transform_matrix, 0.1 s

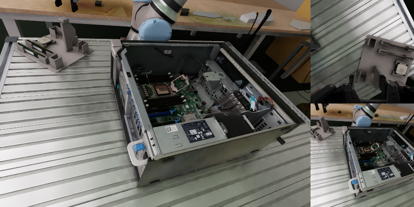R 92 -308 216, -5 2 -100, -54 -84 1, 50. Camera 747 -278 470, -58 36 -73, 32 93 20
matrix: 0.837 -0.545 -0.054 0.092 -0.544 -0.839 0.021 -0.308 -0.057 0.012 -0.998 0.216; gripper: 0.050

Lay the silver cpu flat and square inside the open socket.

matrix: 0.754 -0.656 -0.015 0.012 -0.656 -0.754 0.005 -0.384 -0.014 0.006 -1.000 0.205
